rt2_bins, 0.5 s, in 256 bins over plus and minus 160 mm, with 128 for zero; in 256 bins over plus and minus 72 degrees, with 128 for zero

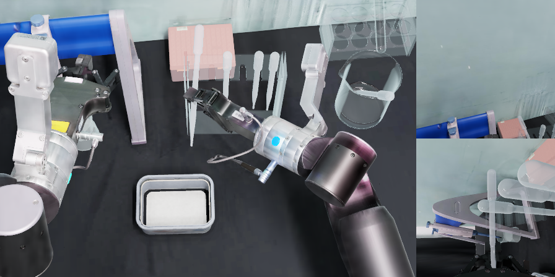R 595 9 186, 64 71 -31, -4 -37 -93, 7. L 544 141 361, 94 -17 -29, -18 -98 -1, 0. Camera 85 10 1064, 45 -2 -89, -4 -100 0

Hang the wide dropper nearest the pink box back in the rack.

0 126 128 147 126 123 127 239 128 128 128 128 128 128 254
